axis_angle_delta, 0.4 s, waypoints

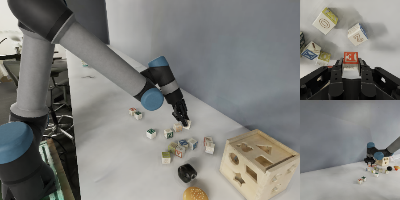R 605 -156 70, 25 -40 -88, 86 52 1, 28. Camera 94 -568 495, 54 71 -45, 80 -61 0

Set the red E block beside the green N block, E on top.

position: -0.5 1.0 3.0; rotation: 0.93 0.37 -0.10 15.8; gripper: 0.0
